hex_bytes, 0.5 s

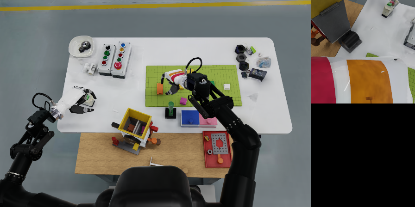R 24 1005 527, -68 70 -23, -35 -4 93, 48, tips -72 105 182, -80 179 201, -69 120 145, -87 120 134, -108 124 127. L -285 980 438, 83 56 -8, 14 -6 99, 46, tips -1 134 173, 3 203 183, 17 144 132, 32 153 122, 53 161 116. Camera 1207, -1 91 41, 100 2 0

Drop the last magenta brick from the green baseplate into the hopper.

4CE82883B5FC8BFA6F6BD80080080080080080080080080080080080080080080080080080080080080078C800800800800800800800800800800800800800800800
